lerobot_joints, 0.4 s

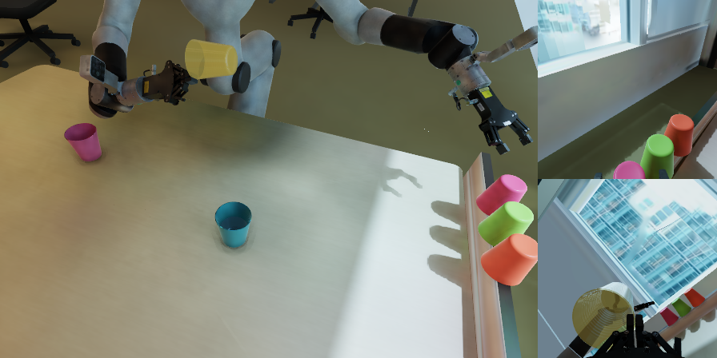R joints 28 16 -44 -76 76 17 53, 401 125 288, 6 91 42, 71 26 -65, 2. L joints 32 34 -62 -93 -46 36 -2, 245 789 215, 64 65 -41, 71 -70 0, 69. Camera 919 454 619, -67 -19 -72, -33 94 5
{"right_j1.pos": 27.8, "right_j2.pos": 16.0, "right_j3.pos": -44.1, "right_j4.pos": -75.7, "right_j5.pos": 76.1, "right_j6.pos": 17.5, "right_j7.pos": 53.1, "right_grip.pos": 3, "left_j1.pos": 32.3, "left_j2.pos": 34.2, "left_j3.pos": -62.3, "left_j4.pos": -92.8, "left_j5.pos": -46.2, "left_j6.pos": 36.0, "left_j7.pos": -1.7, "left_grip.pos": 99}

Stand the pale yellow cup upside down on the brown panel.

{"right_j1.pos": 26.3, "right_j2.pos": 15.3, "right_j3.pos": -42.4, "right_j4.pos": -75.5, "right_j5.pos": 76.2, "right_j6.pos": 17.8, "right_j7.pos": 53.0, "right_grip.pos": 0, "left_j1.pos": 32.3, "left_j2.pos": 34.2, "left_j3.pos": -62.3, "left_j4.pos": -92.8, "left_j5.pos": -46.2, "left_j6.pos": 36.0, "left_j7.pos": -1.7, "left_grip.pos": 100}
